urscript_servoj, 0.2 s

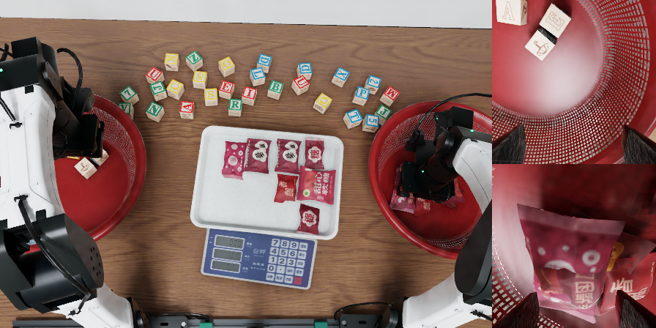R joints -14 103 63 -52 0 -8, 288 -329 44, -2 0 -100, -12 -99 0, 50. L joints 16 104 98 -84 0 16, 320 343 185, 0 0 -100, 0 -100 0, 62. Camera 27 70 913, 35 -4 -94, -1 -100 4
servoj([-0.2482, 1.7960, 1.1037, -0.9092, -0.0034, -0.1477]) # right
rq_move(127) # right
servoj([0.2709, 1.8220, 1.7186, -1.4739, 0.0036, 0.2816]) # left
rq_move(96) # left

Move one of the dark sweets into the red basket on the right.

servoj([-0.2505, 1.7649, 1.1551, -0.9894, -0.0068, -0.1487]) # right
rq_move(125) # right
rq_move(97) # left
